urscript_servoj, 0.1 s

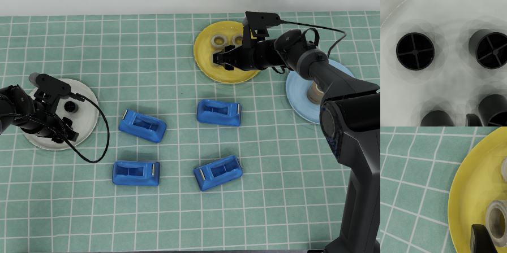R joints 9 126 -83 59 35 -50, 481 -118 51, 42 54 -73, 28 -84 -46, 32. L joints 1 95 -48 -19 34 41, 313 264 40, 23 -10 -97, -44 -90 -1, 41. Camera -1 0 858, 35 -3 -93, -3 -100 3
servoj([0.1650, 2.1905, -1.4553, 1.0221, 0.6174, -0.8643]) # right
rq_move(174) # right
servoj([0.0147, 1.6650, -0.8426, -0.3259, 0.5896, 0.7081]) # left
rq_move(150) # left

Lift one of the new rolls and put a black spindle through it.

servoj([0.1320, 2.0927, -1.4437, 0.8714, 0.6780, -0.8606]) # right
servoj([-0.0129, 1.5647, -0.7543, -0.2815, 0.4880, 0.6196]) # left
rq_move(147) # left
